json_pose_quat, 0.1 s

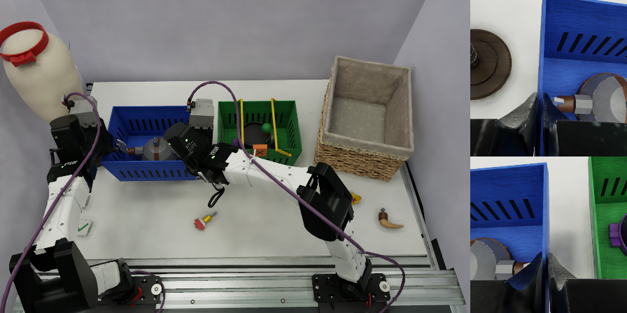R 384 107 191, 92 7 -38, 2 -99 -14, 5. L 377 357 194, 90 0 -44, 5 -99 11, 5. Camera -162 3 941, 53 0 -85, -1 -100 0
{"right": {"position": [0.384, 0.107, 0.191], "rotation": [0.064, -0.829, 0.029, -0.555], "gripper": 0.005}, "left": {"position": [0.377, 0.357, 0.194], "rotation": [0.031, 0.847, 0.049, 0.528], "gripper": 0.005}}

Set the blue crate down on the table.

{"right": {"position": [0.391, 0.106, 0.142], "rotation": [0.039, -0.833, 0.003, -0.553], "gripper": 0.000}, "left": {"position": [0.384, 0.357, 0.148], "rotation": [0.032, 0.848, 0.042, 0.528], "gripper": 0.000}}
